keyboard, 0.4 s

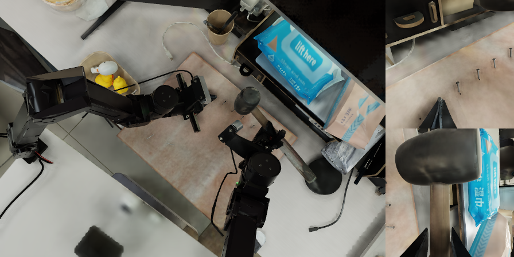R 183 877 161, 31 51 80, 44 -82 35, 20. L 57 996 268, 88 40 27, 30 0 -95, 1. Camera 1022, 0 98 18, 100 0 0

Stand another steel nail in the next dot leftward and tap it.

R> x20 L> f2 s1 z12
